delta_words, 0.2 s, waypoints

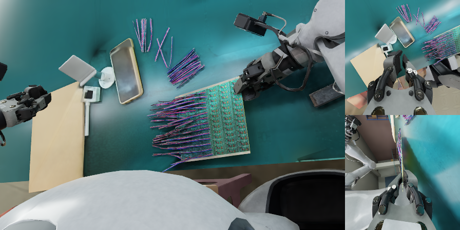R -277 669 169, -92 25 -31, 23 97 8, 3. L -682 482 167, 18 85 49, 94 0 -34, 0. Camera 723, -55 82 16, 83 56 0

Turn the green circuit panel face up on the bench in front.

R right 6 up 6 away 11 tipnear 1 cw 1 tipleft 1 close 3 L right 0
